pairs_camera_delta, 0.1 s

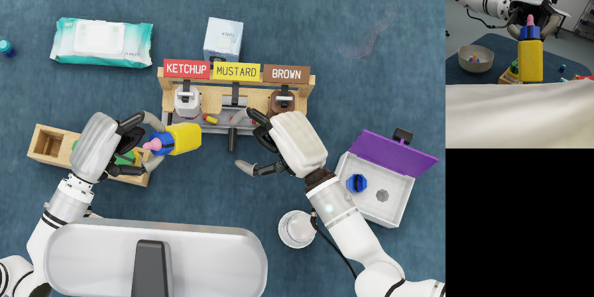R 27 -7 922, -96 9 25, -12 -99 -11, 58, tips -20 88 129, -33 141 146, -32 81 87, -42 81 67, -56 83 55. L -103 -8 894, 97 0 24, 6 -96 -28, 34, tips -3 93 122, 13 128 146, 18 80 84, 35 78 77, 50 82 63. Camera 1124, 0 -18 -98

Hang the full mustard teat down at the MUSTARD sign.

R: position x=-3 y=-1 z=-2 rotation rx=+2.0 ry=-0.5 rz=-0.3 grip=+7 thumb thumb_x=+0 thumb_y=+0 thumb_z=+0 index index_x=+0 index_y=+0 index_z=+0 | L: position x=+14 y=+4 z=-2 rotation rx=+1.3 ry=+2.5 rz=-1.4 grip=-34 thumb thumb_x=+0 thumb_y=+0 thumb_z=+0 index index_x=+0 index_y=-1 index_z=+0
